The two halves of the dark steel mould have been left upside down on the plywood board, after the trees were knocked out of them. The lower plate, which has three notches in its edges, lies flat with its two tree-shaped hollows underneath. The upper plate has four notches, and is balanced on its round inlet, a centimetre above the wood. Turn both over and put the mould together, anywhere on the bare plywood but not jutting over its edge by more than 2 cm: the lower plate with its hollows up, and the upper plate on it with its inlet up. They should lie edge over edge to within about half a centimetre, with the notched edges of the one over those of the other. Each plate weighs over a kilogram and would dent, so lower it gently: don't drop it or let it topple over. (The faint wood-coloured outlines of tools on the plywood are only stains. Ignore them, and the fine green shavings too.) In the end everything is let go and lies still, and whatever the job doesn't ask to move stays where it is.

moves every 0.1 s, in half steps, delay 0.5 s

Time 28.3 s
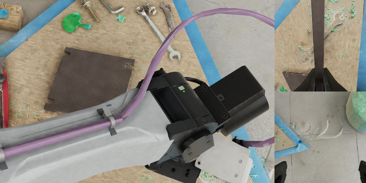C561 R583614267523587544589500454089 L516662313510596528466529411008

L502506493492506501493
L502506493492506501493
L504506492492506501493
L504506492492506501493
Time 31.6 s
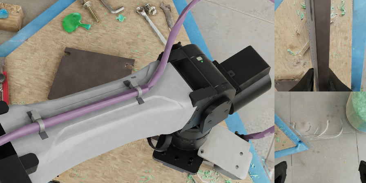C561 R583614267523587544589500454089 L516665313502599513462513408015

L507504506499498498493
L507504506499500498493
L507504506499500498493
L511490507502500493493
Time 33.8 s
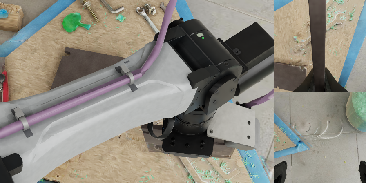C561 R583614267523587544589500454089 L516656316502599515497515401008

L541408540511358438493
L541408542511358438493
L539408543512358440493
L539408543512358440493
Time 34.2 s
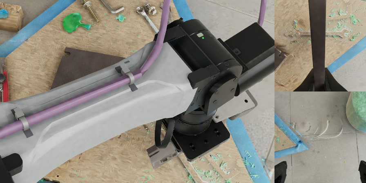C561 R583614267523587544589500454089 L516656316502599514557511418008

L539408543514360439493
L538410544513358442493
L542412574513380448493
L548412601514402452493
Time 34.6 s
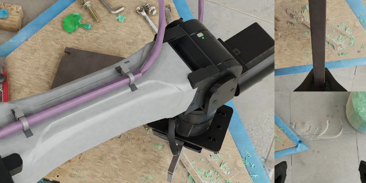C561 R583614267523587544589500454089 L515656315502599513595502470008

L548416600517434460493
L542426606519446465493
L533430594517454472493
L532428586514458474493
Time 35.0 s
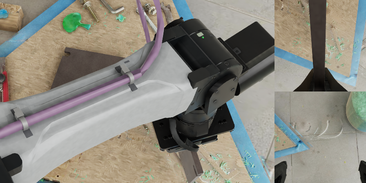C561 R583614267523587544589500454089 L516656315503599512594494533008

L528426569516468475493
L524424564519472476493
L522422560519476476493
L522422560519476478493
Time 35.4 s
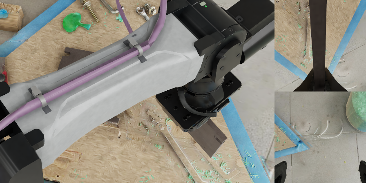C561 R583614267523587544589500454089 L520655325507599511577488563008

L520424559519478478493
L519426557520480480493
L518424555521480477493
L518424553520480480493
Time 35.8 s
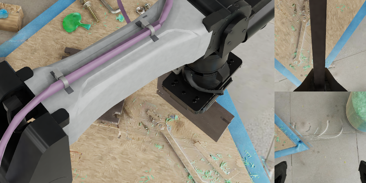C561 R583614267523587544589500454089 L522656331506599509567489573008

L515424552520480480493
L516422548522484479493
L511424541522488479493
L511422536523490481493
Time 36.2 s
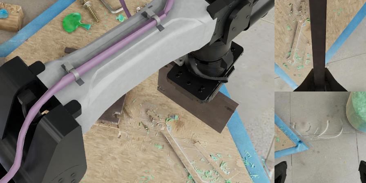C561 R583614267523587544589500454089 L523656335507599508562490578008

L513422536523492481493
L513422536525492480493
L514422537525492480493
L513424536525492480493
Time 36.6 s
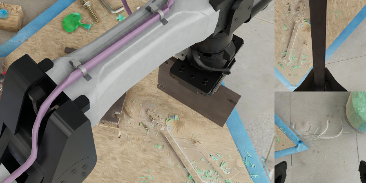C561 R583614267523587544589500454089 L524656337507600507557491581008

L513424536525492480493
L515432541527490481493
L517442545530486484493
L517448551532486482493
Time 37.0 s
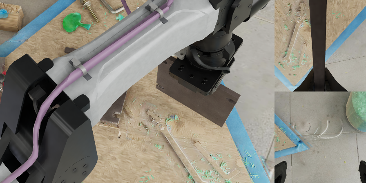C561 R583614267523587544589500454089 L524656337506600506557491582008

L513454557532488482493
L512454560532492482493
L512446562535494480493
L513434559538494477493
L514426555542492476493
L516408549549492471493
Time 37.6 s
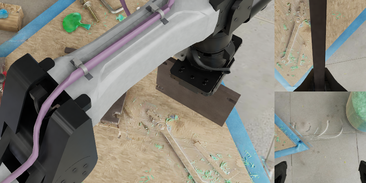C561 R583614267523587544589500454089 L524658337506600506555491583008

L517408545551492470493
L515412541556492468493
L513414542558490468493
L511418541561488464493
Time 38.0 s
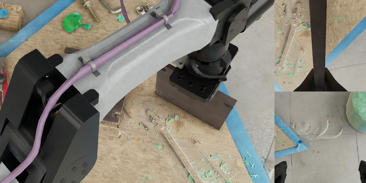C561 R583614267523587544589500454089 L524664339506600507554491583008

L510422539563488464493
L508426533564486461493
L505430530566486458493
L504434528568484458493
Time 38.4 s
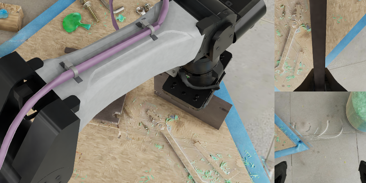C561 R583614267523587544589500454089 L522665337511598515554482582008

L501436525565484457493
L500442523563484457493
L497446520561484458493
L496446518561484458493
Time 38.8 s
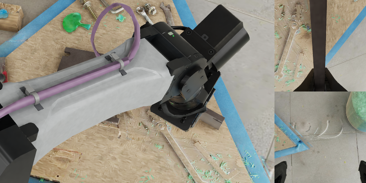C561 R583614267523587544589500454089 L519666333521593529551464578008

L496448518560482456493
L494448517560482456493
L494448517560482454493
L491450516558482455493
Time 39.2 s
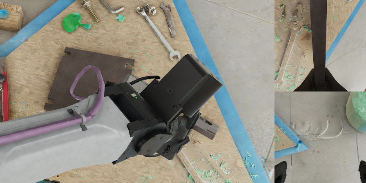C561 R583614267523587544589500454089 L516669328532583546545444569008

L491452516558482455493
L494458519545482462514
L498464522535482468500
L498470524526484473505
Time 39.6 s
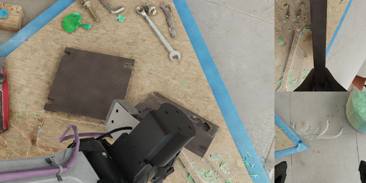C561 R583614267523587544589500454089 L513673324541567561536426557008

L511452530528484466494
L521436535530484461504
L518446532528486466500
L517446530525486469500
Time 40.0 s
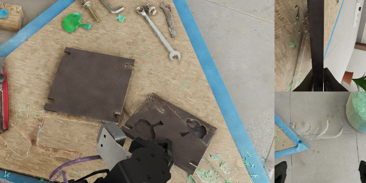C561 R583614267523587544589500454089 L509680320546555570530416546015

L521438533524486468500
L521438533523488470500
L520444531522488473500
L514448527519488476505
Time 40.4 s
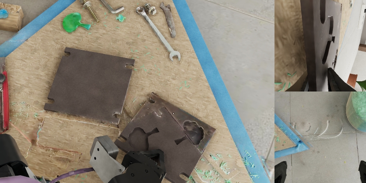C561 R583614267523587544589500454089 L506687318544556570531417546022

L510454522516490479505
L502458512514490480500
L497464503511492483500
L493466498511492483500
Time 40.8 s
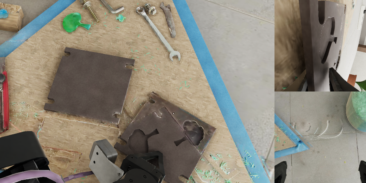C561 R583614267523587544589500454089 L506689318544554572530416545023

L492468495510492486500
L489470493508492488500
L488472492507492489500
L486476492505492490500
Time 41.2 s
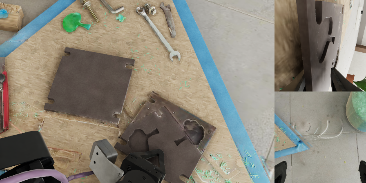C561 R583614267523587544589500454089 L506688318545552573528414543028

L486480492504492492500
L486480492505492492500
L486482490505492492500
L483482489505492492500
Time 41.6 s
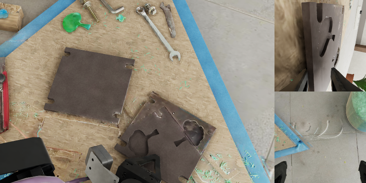C561 R583614267523587544589500454089 L505688315545551574528414542028

L481482490504492492500
L481474490502492495500
L482466492503492497500
L487442500503492497500
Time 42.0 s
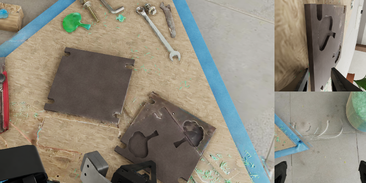C561 R583614267523587544589500454089 L503688312545551573528414543028

L492422507503490497500
L493438511504490499500
L495466510504490500500
L490496508501490504500
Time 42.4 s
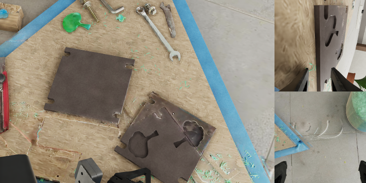C561 R583614267523587544589500454089 L500688309545552573529415543028

L492498507503492501500
L498486511505492496500
L502480512505492492500
L503478514507492491500
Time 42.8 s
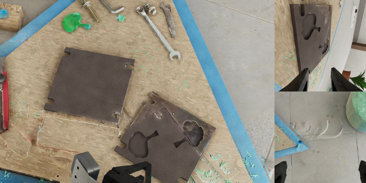C561 R583614267523587544589500454089 L501678309546550573527414543028

L505476513507492489500
L506476515507492489500
L506476515507492489500
L506476515507492489500
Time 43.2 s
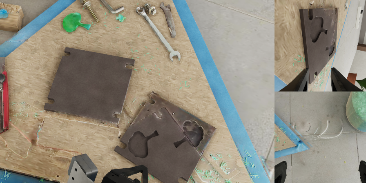C561 R583614267523587544589500454089 L499680308543554572532416545028

L505476513507492489500
L505476513507492489500
L507476512507492489500
L507476512507492489500
L507476512507492489500
L507476512507494491500
L507476512507494491500
L507476512507494491500
L507476512507494489500
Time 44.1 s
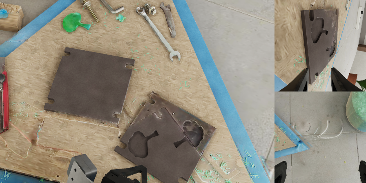C561 R583614267523587544589500454089 L499681308542555572532416545028

L509476512507494489500
L509476512507494491500
L507476512507494491500
L509476512507494489500
L509476512507494489500
L483472530505488490500
L461466549505482490500
L444464557505480492500
L437478555504482494500
L436496552501486497500
L435504554500486500500
L442502556503488497506
L451498557506490493506
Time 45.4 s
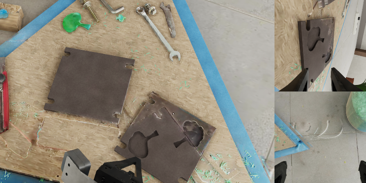C561 R583614267523587544589500454089 L495678312539553576526415546028

L456500555506492493500
L475492541508498493500
L487490539512500491500
L494492536512500491500
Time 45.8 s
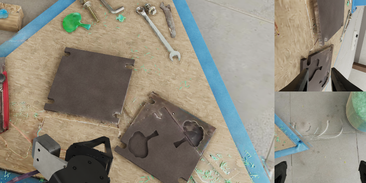C561 R583614267523587544589500454089 L482679321528555579521416551029

L490496536511496494500
L494488534512496493500
L496480536516496492500
L498478535516498492500
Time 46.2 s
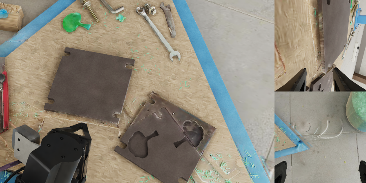C561 R583614267523587544589500454089 L473683328521557579517418554034

L500478534514498493500
L502476533514498493500
L502476533514498493500
L502478533514498493500
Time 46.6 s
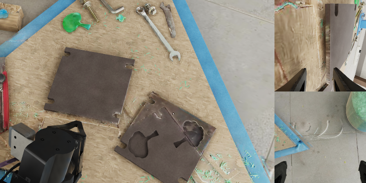C561 R583614267523587544589500454089 L470687331519558579516419556034

L502478529512498493500
L504478522512500493500
L504478518511500496500
L504478518511500496500
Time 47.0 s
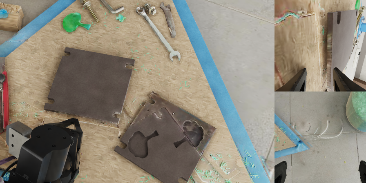C561 R583614267523587544589500454089 L468688333518558580515418556034

L504478516511500496500
L504478516511500496500
L504478516509500497500
L504478516509500497500
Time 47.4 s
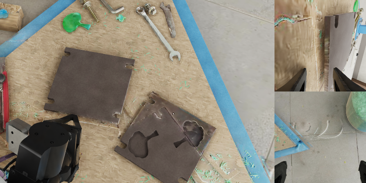C561 R583614267523587544589500454089 L468688335518557581513418555034

L504480516509500497500
L504478516509500497500
L504478516509500497500
L504480516509500497500
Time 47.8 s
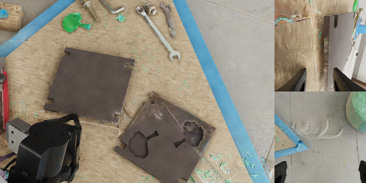C561 R583614267523587544589500454089 L468688335518556581513417555034

L504480516509500497500
L504478516509498497500
L504478516509500497500
L504478516509498497500
L504478516509500497500
L504478516509498497500
L504478516509498497500
L504478516509498497500
L504478516509498497500
L504478516509498497500
L504480516509498497500
L503480514509498497500
L503480514509500497500
L514482531512500493500
L527482550518500491500
L527482556518500491500
L521482550515500494500
L513484540509500497500
L509484541509500497500
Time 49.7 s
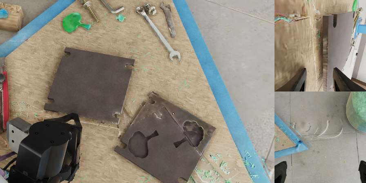C561 R583614267523587544589500454089 L468688335518556581513417554034

L508488540507500497500
L508490538506500498500
L508486533507502497500
L507486531507502497500
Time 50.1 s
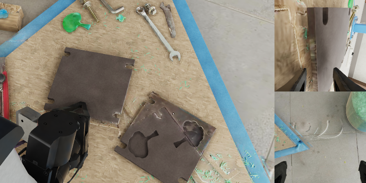C561 R583614267523587544589500454089 L472688342519552583511415551034

L505488526507500497493
L504488522507500497493
L504474522511500496488
L506458528515500494492
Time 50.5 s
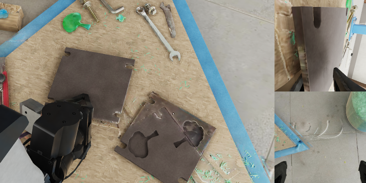C561 R583614267523587544589500454089 L473688346519552583511414550034

L509436535522500490491
L511420541526498488493
L513404542526498488490
L515384546529498487491
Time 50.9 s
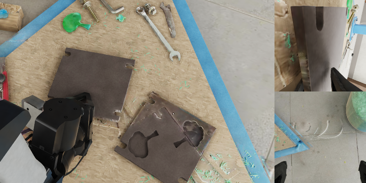C561 R583614267523587544589500454089 L473689347519552583511415551026

L516368554529498487488
L517368556527498488492
L517380556512500493490
L514392550497500497492
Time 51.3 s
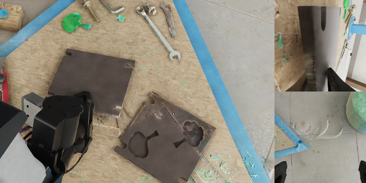C561 R583614267523587544589500454089 L473687348520551584511414550019

L516390554489500500492
L516392554485500501492
L515396552484500502492
L514400550484502502492
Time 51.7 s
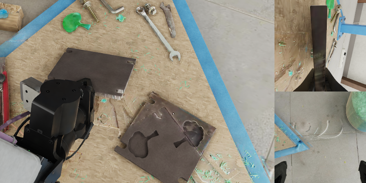C561 R583614267523587544589500454089 L474678351520549585510413548009

L514400550484502502492
L515398556487502500492
L517400562487502500492
L517398564490502502492
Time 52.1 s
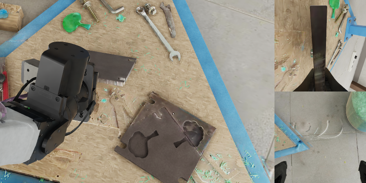C561 R583614267523587544589500454089 L475673355517566573513425565009

L517400562490502502492
L516400560490502502492
L514404555487502500492
L511406552485502501492
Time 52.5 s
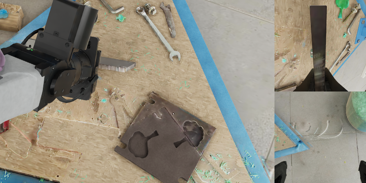C561 R583614267523587544589500454089 L476669357514582556516443580009

L508410544484502502492
L504414535482502503492
L501392525
L497370516509502495492
